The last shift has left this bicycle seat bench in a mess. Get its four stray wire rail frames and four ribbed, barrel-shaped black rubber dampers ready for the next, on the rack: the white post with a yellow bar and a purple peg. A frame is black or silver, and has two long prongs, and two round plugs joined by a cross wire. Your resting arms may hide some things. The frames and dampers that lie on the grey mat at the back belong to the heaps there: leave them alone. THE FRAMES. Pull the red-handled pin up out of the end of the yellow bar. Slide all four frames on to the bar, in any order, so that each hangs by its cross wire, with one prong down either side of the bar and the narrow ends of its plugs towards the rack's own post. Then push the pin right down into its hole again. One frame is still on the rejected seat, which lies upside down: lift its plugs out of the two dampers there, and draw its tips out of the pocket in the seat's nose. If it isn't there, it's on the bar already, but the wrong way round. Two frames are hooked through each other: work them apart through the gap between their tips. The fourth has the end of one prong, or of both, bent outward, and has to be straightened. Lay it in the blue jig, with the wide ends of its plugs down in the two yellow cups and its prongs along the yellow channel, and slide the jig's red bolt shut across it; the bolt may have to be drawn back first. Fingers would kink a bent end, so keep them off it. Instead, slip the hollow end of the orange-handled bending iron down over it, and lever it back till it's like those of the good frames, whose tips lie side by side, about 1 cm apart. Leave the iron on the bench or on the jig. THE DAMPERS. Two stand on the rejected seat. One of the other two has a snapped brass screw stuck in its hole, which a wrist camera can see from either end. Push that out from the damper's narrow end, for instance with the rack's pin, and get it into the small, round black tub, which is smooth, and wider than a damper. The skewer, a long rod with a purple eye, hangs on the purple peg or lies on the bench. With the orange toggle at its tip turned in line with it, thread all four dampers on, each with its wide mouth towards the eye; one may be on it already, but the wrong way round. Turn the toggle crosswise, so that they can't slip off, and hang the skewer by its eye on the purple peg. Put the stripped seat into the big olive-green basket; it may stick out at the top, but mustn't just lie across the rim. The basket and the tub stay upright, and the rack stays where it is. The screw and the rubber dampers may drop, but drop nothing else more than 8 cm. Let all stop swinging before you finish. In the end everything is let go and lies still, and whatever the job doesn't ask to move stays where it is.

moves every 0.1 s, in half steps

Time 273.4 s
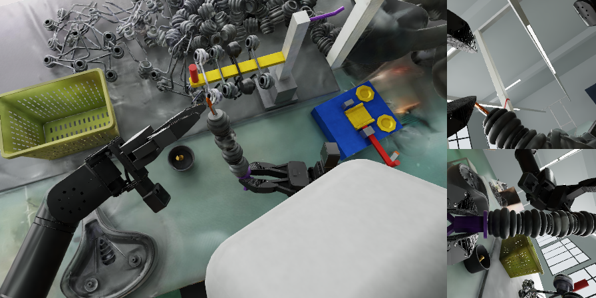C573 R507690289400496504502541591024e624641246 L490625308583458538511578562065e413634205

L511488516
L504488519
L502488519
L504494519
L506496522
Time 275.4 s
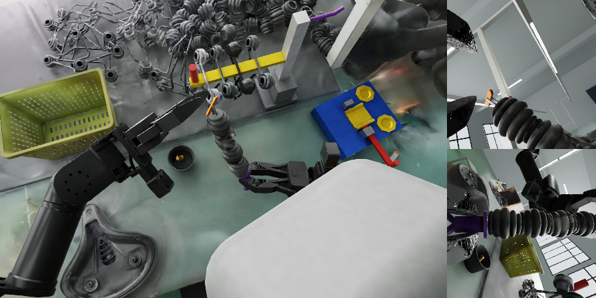C573 R507690289400497504502541591024e624641246 L491626315583458537512578562065e416636212

L486504497
L486504497
L488504498
L490504498
L494502499
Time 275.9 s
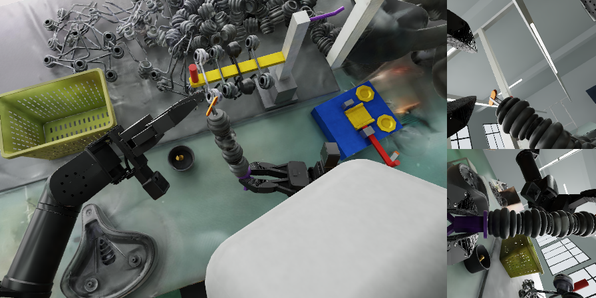C573 R507690289400497504502541591024e625641246 L489626314583458537512578562065e415635211

L496502499
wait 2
R511478484508488491490 L488510487485496503500
R525456466518478483490 L476518475470492508500
R520464480514486489490 L482512478480496506500
R518466481513484488490 L484510477480496506500
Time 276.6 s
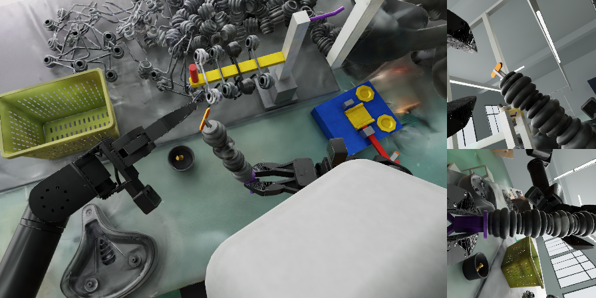C573 R511684285400505493495533594024e633632251 L485629311582467547506587549065e410630203

R526462472518478481490 L479516473468494508500
R531452488524474480490 L472524464464494509500
R529456498526474483490 L472524464466494510500
R529462510526476483490 L473528462464494509500
R528466516526476483490 L473528462464494509500
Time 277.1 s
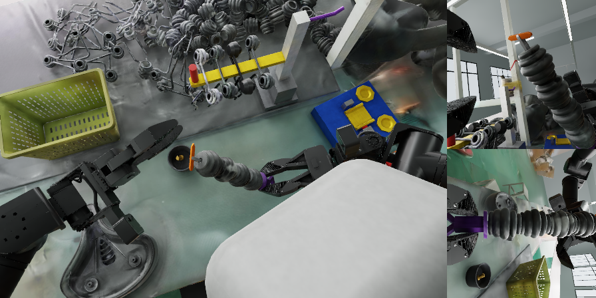C573 R518675282407525474477516596024e641616260 L478635303580490559498598518065e401614191

R528468524528476483490 L473534460463494511487
R529470528528476483490 L471536460463494511487
R528472532528476483490 L470540457463494511489
R528472534528478483490 L470544455463494511495
R527472538527478485490 L470548453463496511500
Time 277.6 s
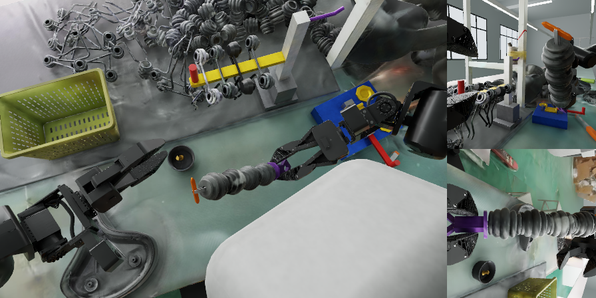C573 R526668287420547462456499590024e643606267 L469643294576517563490598485052e395587188

R527474538527476485490 L469550451462496509500
R527474540528478483490 L466552453462494509500
R525472540527478485490 L468554453461494511500
R525472540527478485490e491504515 L468554453461494511500
R524474541527478485490 L466550453464494509500
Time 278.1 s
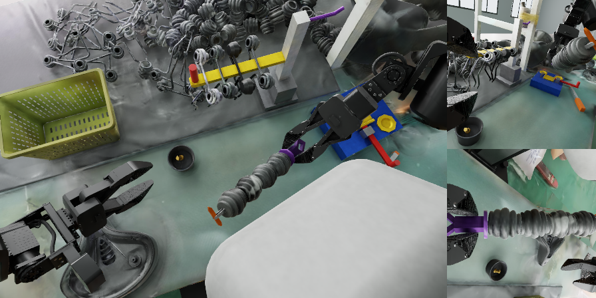C573 R534663296439568459436487576024e641604271 L461656283570543557485587452052e396567192

R521472539527478487490 L466552453464494509500
R523474539527478487490 L466554453462494509500
R523474539529478487490 L466554455462494509500
R524474541529478487490 L466554457464494509500
R525474540529478489490 L467552459464494509500
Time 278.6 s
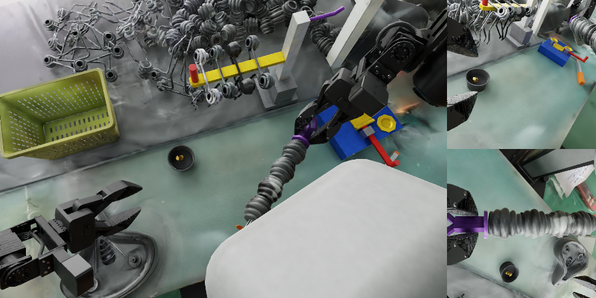C573 R541657305457584467419480555024e638605276 L452669271563566542483564425052e397560197

R524476541528478491490 L467552459464492509500
R526478542528478493490 L469550461464494509500
R524478543529478496490 L469552461464494509500
R526478544529478496490 L470552466464494509500
R526478544529478498490 L472552464464494507500e493524515
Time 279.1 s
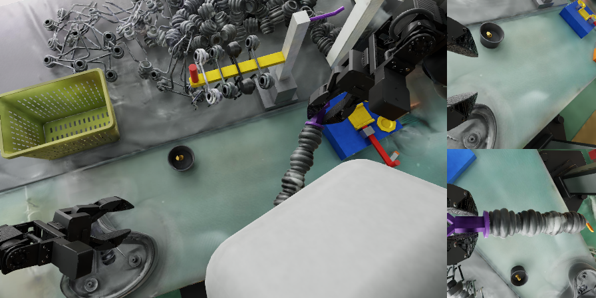C573 R548652314468593483407474527024e637603278 L444683261555581520485533407052e397560203

R526478546530478502490 L474552468466494508500e491532513
R530480547530480504490e513468496 L475554471466492508500
R530480547528480503490e513466494 L476552469464492507500
R530482545527480505481 L476552467464494507500
R526482544527478507481 L487530483481498504500
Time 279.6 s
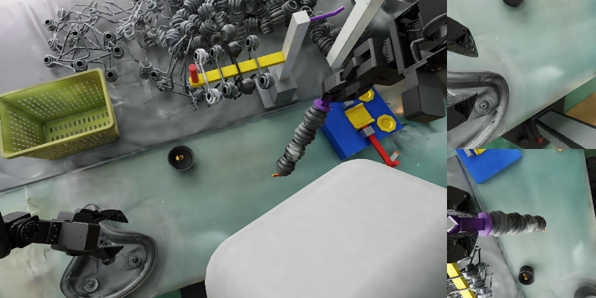C573 R554647324466594501406466496020e640597277 L437696252548587497490502401052e396567208

R530482547527480507481 L498510498
R526482546526480511490
R530482545526478511490
R530482545526480511490
R528482546526480511490
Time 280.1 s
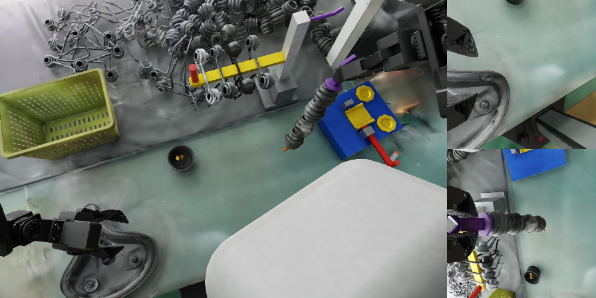C573 R560643334455588515414462465020e641595275 L437696252548588496490501401052e396568209

R528480544527480509490
R524478543528480512490
R523478541528478514490
R522480543526478513490
R517476546526478515490
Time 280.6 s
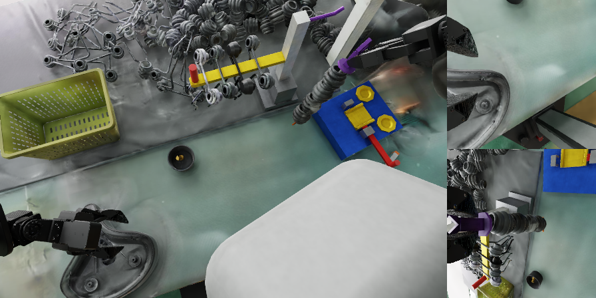C573 R566640344444579524428467439020e640603274 L437696252548588496490501401052e396568209

R517472546528478516490
R522476545532474512490
R525480550536470515490e541476439
R527486550540464514490e541470439
R530500543537462507490e527480456
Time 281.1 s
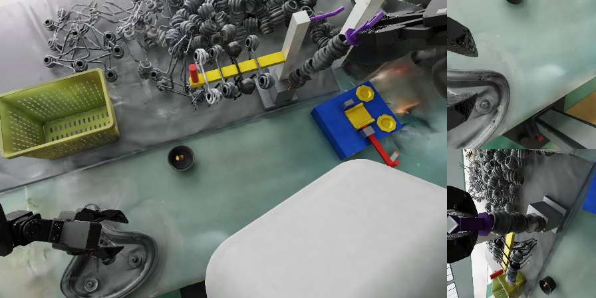C573 R570635357428563530447479418020e644603267 L437696252548588496490501401052e396568209

R524520535529466506490
R517522546525476507490
R510530555523478509490
R504532554521480508490
R503526539513486505490
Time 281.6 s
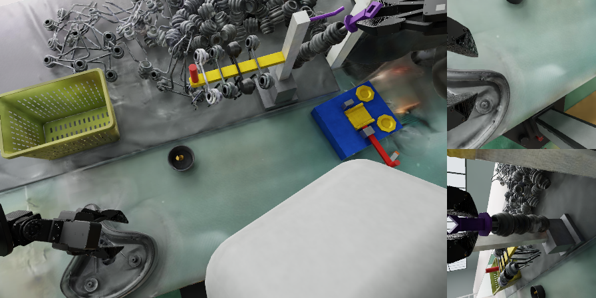C573 R571639369418551525469497405020e642605268 L437696252548588496490501401052e396568209

R498528530509490504490
R497528528509492504490
R495530524507492504490
R497532518504494501490
R500520512502496500490
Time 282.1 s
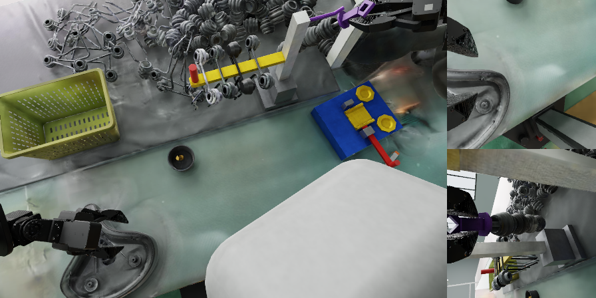C573 R570645375415547523476504403020e636612274 L437696252548588496490501401052e396568209

R495508507
R491502504
R489500502
R489502502
R490500500504498501490
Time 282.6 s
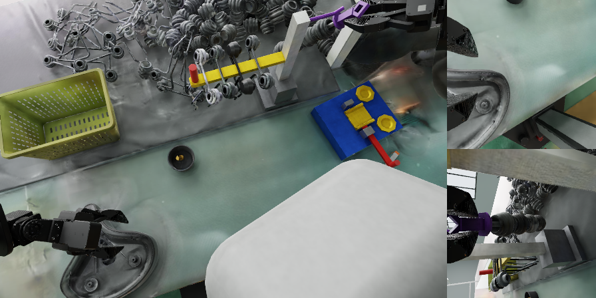C573 R568646376414546523477505403020e635614275 L437696252548588496490501401052e396568209

R490500500
R494500501
hold
R500496500
hold
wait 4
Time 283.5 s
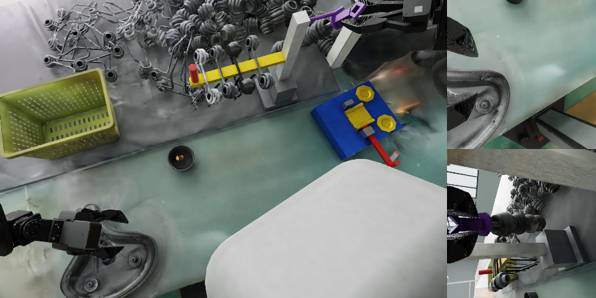C573 R567646376414546523477506403020e634614275 L437696252548588496490501401052e396568209

hold
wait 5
R509484508500504500490
R515470515500508500490
R519462518500508498490
R519460516499506496490
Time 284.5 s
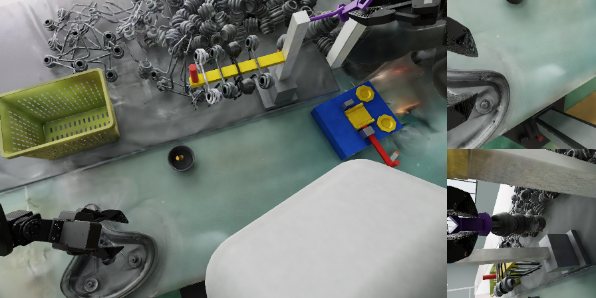C573 R570641378416547526473505404020e635611276 L437696252548588496490501401052e396568209

R515470507497498485490
R508480500496492477490
R501494496497488473490
R497500493497486475490
R496504491495486475490
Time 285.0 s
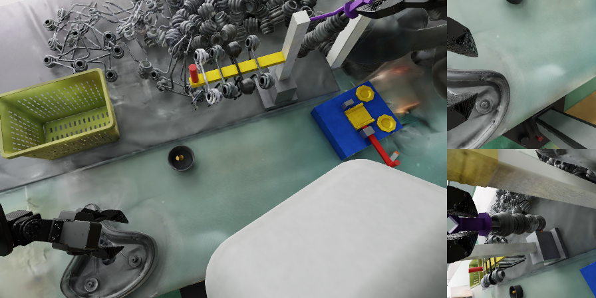C573 R572639377426565517483506402020e634605282 L437696252548588496490501401052e396568209

R493508493493488474490
R489512494495488475490
R489514494495488475490e484468528
R489516494494490476490e487466526
R499516496496492477490
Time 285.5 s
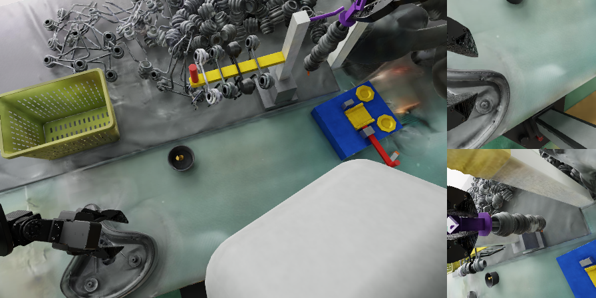C573 R571642374441581506494503400020e630599289 L437696252548588496490501401052e396568209

R498516498498494481490
R492512498496496487490
R492510498496496487490e491476515
R494510499498496487490e493472513
R500510500498498487490
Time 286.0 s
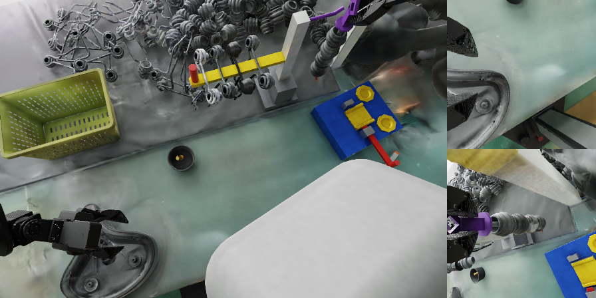C573 R570645374451587501499501400020e627596292 L437696252548588496490501401052e396568209

R500512500498498487490
R496508499499498494490
R498502500e500488502
R500500502e502488502
hold
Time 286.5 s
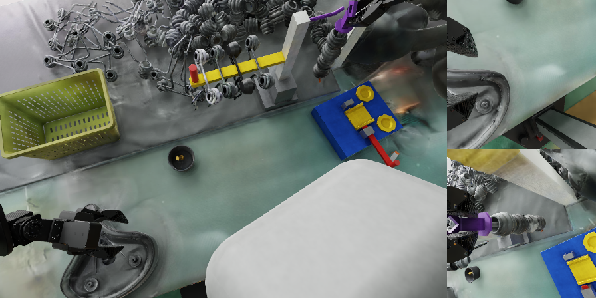C573 R569646373454589500500500400020e626594293 L437696252548588496490501401052e396568209

hold
hold
hold
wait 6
R494500499
R490500500
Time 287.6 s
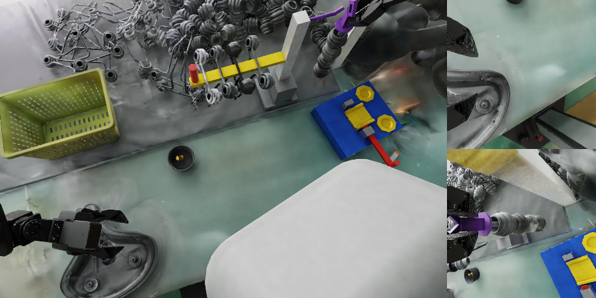C573 R569646374454589501499500400020e626594293 L437696252548588496490501401052e396568209

R490498498
R488496498e499480504
R488496500500498502490e499474504
R496496499
R498500500
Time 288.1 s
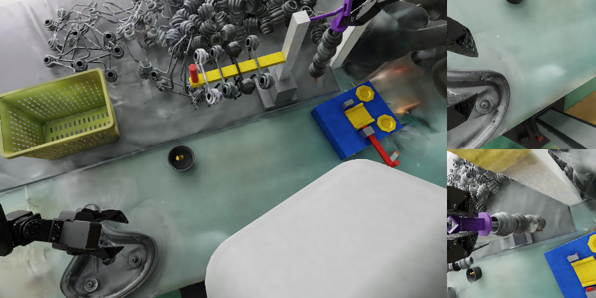C573 R566646374454589500500500400020e626591294 L437696252548588496490501401052e396568209

R494500499
R488498498
R488498498e497482506
R488502498e499480504
R496502497500498498490
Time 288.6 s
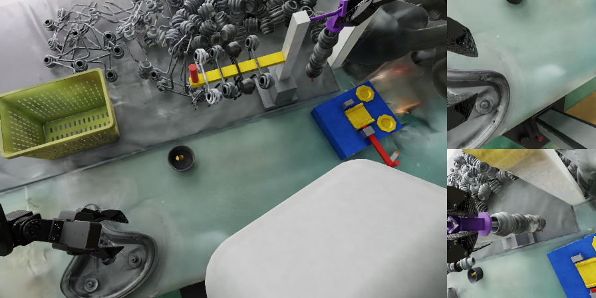C573 R564646374454589500500500400020e625589295 L437696252548588496490501401052e396568209

R496504497
R494504497500498502490
R491504496
R491506496498496502490
R489506496
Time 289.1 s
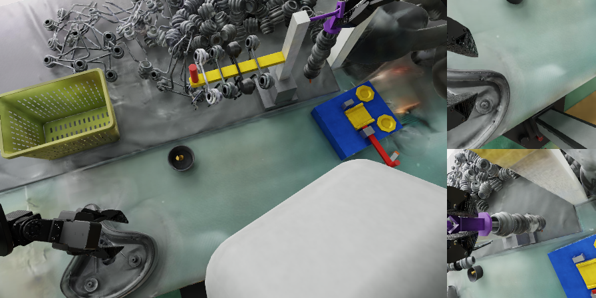C573 R562647373453588499502500400020e625589295 L437696252548588496490501401052e396568209

R493506496
R493506496e502490500
R489508494500496502490e502488500
R489506494
R498504498
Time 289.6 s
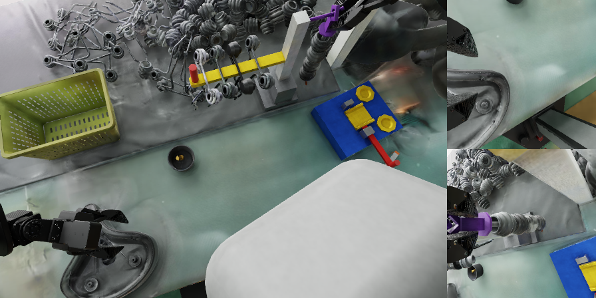C573 R560649373453588498504500400020e624588296 L437696252548588496490501401052e396568209

R494502497500496502490
R491504494500494502490
R489506494500494502490
R491506494500494502490
R493506495
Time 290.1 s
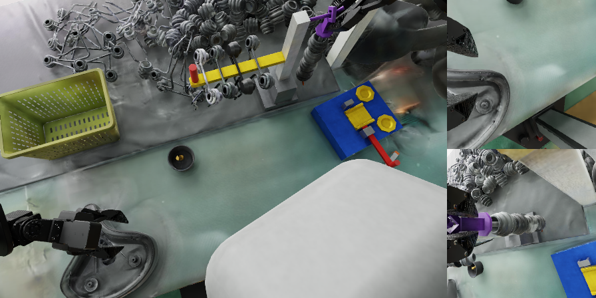C573 R558649372452587497508501400020e624588296 L437696252548588496490501401052e396568209

R493508495498496502490
R491510494498494502490
R493508495
R496506497e500490502
R498506498e500490500
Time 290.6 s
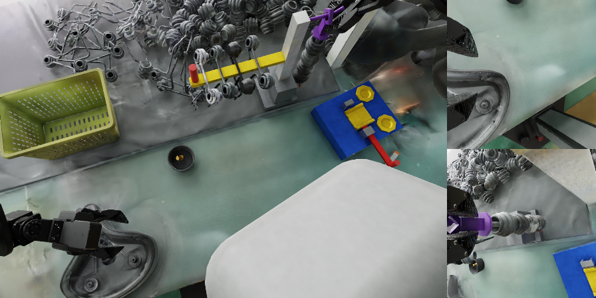C573 R557650371451587494511500401020e623588297 L437696252548588496490501401052e396568209

R502504500
R504504501
R504504501
R502504500
R502504500
R504504501
R504504501
R502504500
R502504500
R504504501
R504504501
R502504500
R502504500
R504504501
R504504501
R502504500
R502504500
R504504501
R504504501
R502504500
R502504500
R504504501
R504504501
R502504500500500500523
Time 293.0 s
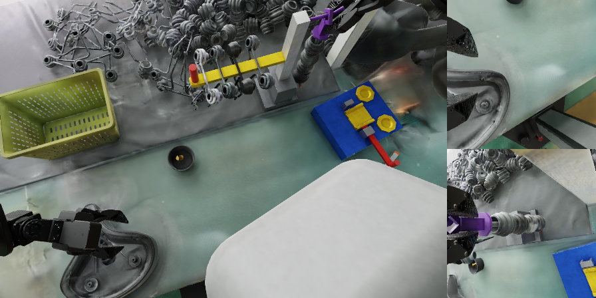C573 R557650371451587494511500401021e623587297 L437696252548588496490501401052e396568209

R502504500500500500523
R502504498500500500520
R502504498500500500508
R503504496
R503504496
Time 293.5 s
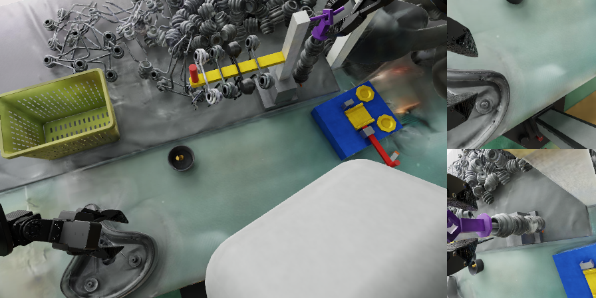C573 R557650372451587495511501401042e623587296 L437696252548588496490501401052e395569210

R503504496
R503504496
R518504500 L517524495
R534504503 L533548490498502502500
R538506505 L539546487496504499500
R542504494499504504500 L532538494
R547502487500506508500 L521534498
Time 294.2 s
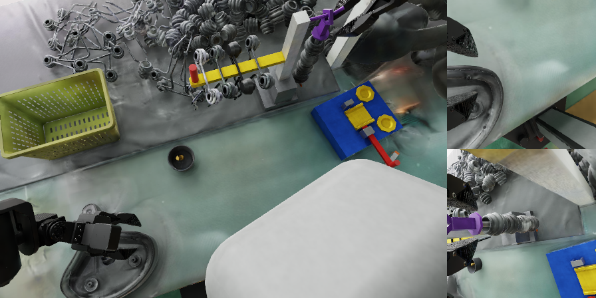C573 R565650372449586496510501400042e627587294 L443706251548588494488500401052e395575214

R541502488501506506500 L513524498e498522508
R524500482500506508500 L506510499e498512498
R512498478500506512500
R518500479500506510500
R514500482500504508500
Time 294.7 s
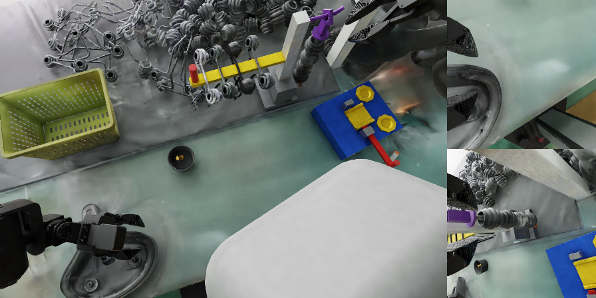C573 R570650368442581500504502400042e634587286 L444708250547588494488500401052e395577215

R509500485501502506500
R507500487501502504500
R506500489501502504500
R506500489499502506500
R508502489499502506500
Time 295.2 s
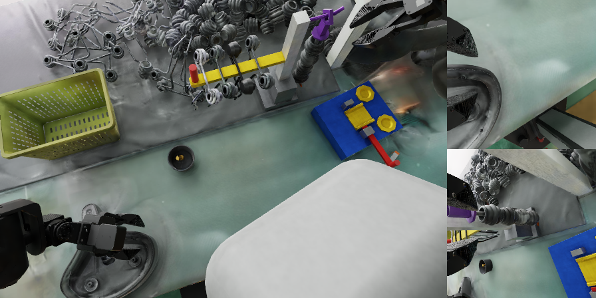C573 R572649365438578501502503400042e638587282 L444708250547588494488500401052e395577214

R508502491
R504500493
R499500496
hold
hold
hold
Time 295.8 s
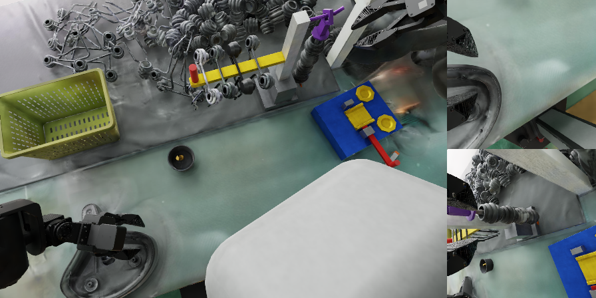C573 R573649364437578502502503400042e639587281 L444708250548588494488500401052e395577214

L500500500500500500460
L500500500500500500460
L500500500500500500460
L500500500500500500474
L500500500500500500476
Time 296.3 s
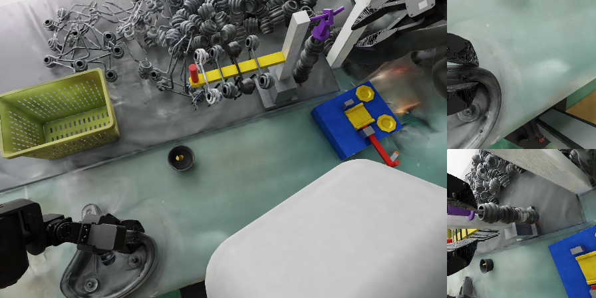C573 R573649364437578502502503400042e639587281 L445708251547588494488500401024e395577213

L500500500500500500476
L500500500500500500476
L485488503513490496490
L473474505526480493490
L467464502530474492490
L468456498532476492490
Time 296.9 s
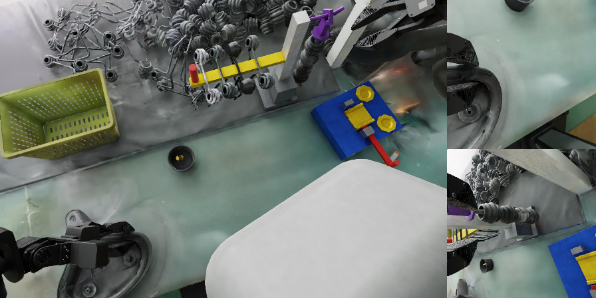C573 R573649364437578501502503400042e639587281 L439702252551585517501519402024e394574200

L467452493530476494490
L460454486527478495490
L461454480528478493490
L460456478528476493490
L458458473528476493490
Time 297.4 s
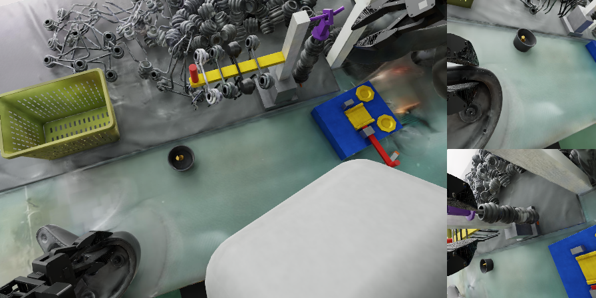C573 R573649364437578501502503400042e639587281 L430690250549571550523545414024e396564197

L459458472528478493490
L459460470528478493490
L459460470530476494490
L460464464530476494490
L461464460530476494490
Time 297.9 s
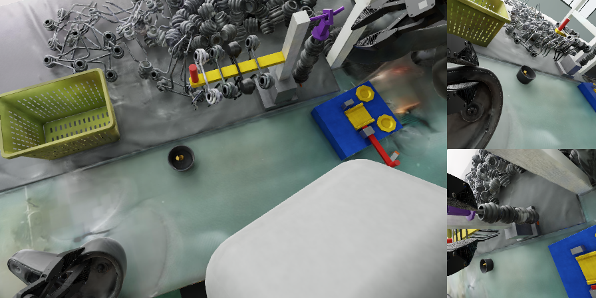C573 R573649364437578501502503400042e639587281 L420679242539550577542565437023e396566191

L463468458528476493490
L466470455528478491490
L467474451530478492490
L467478449530476494490
L470462474526478493490
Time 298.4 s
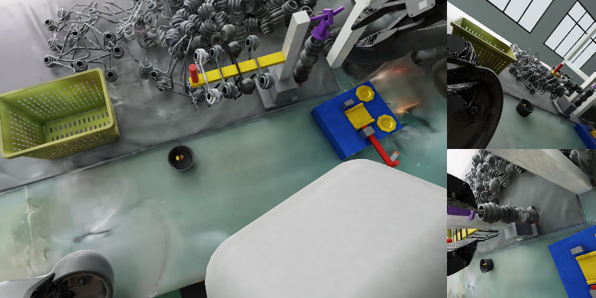C573 R573649364437578501502503400042e639587281 L411670231524524594557575467022e396574184

L474444497524482492490
L476424538519488498490
L485418566511492498490e511436496
L483408584508494500490e516424491
L484406582508494500490
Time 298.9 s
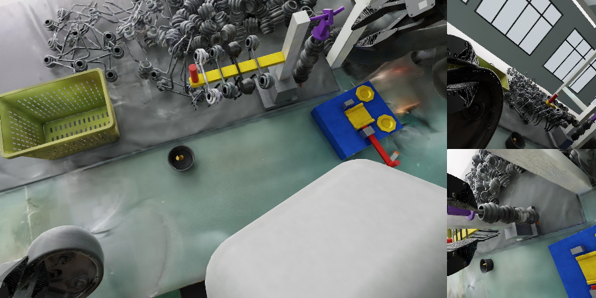C573 R573649364437578501502503400042e639587281 L407651243515513598562576481022e398565184

L486406581508496500490
L490406584508498500490
L488406583508498500490e525442495
L487406585510496500490e526448491
L487408589510496500490
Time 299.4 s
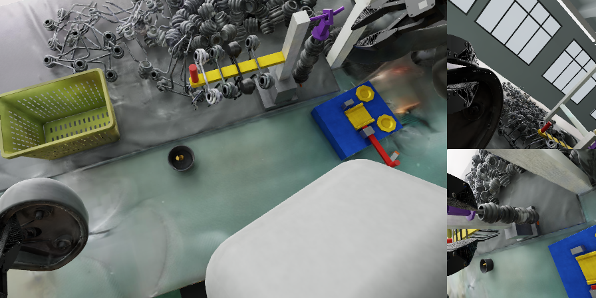C573 R573649364437578501502503400042e639587281 L403630264511508599563576487022e403550185

L490414592508498500490
L492436582506498499490
L496458573
L497468569504500501490
L497474546
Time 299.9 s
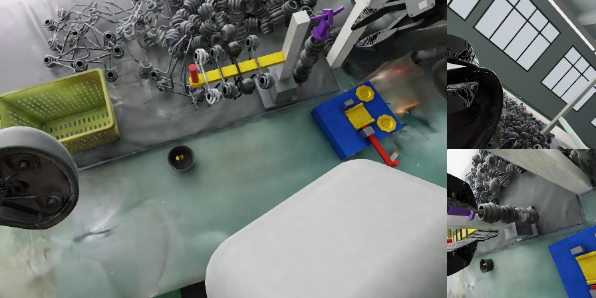C573 R573649364437578501502503400042e639587281 L401618283510504599564577491022e405544190

L497482548
L492486564
L491482576
L496486552e491514504
L496490552e489520502
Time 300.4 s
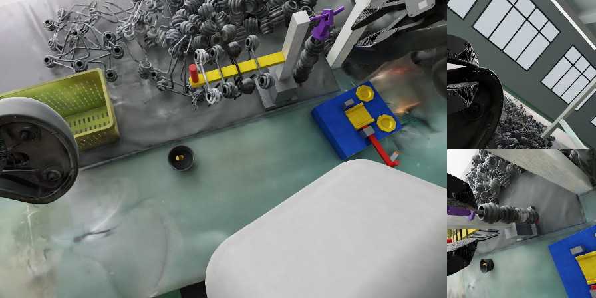C573 R573649364437578501502503400042e639587281 L399617297510505599563577490022e404546194

L489490565
L491486576
L496490552
L496490552
L491494566
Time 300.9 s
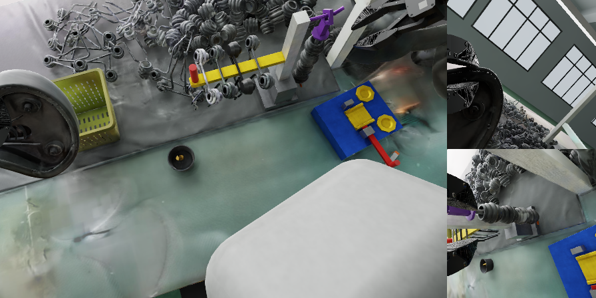C573 R573649364437578501502503400042e639587281 L397617312510505599563577490022e401552197

L491488576
L496486554e485536501
L494486552e484542497
L491486566
L490482573506500499490
